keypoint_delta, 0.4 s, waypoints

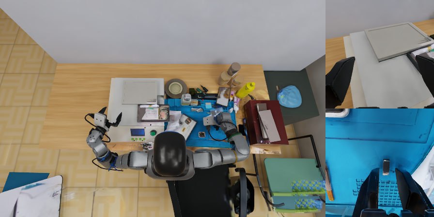R 333 1008 222, 0 100 -1, -1 1 100, 22. L -241 797 242, 34 28 90, 94 -3 -35, 82. Camera 1025, 1 95 31, 100 -1 0

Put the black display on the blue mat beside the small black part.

R496485503502500475499501522 L500500500
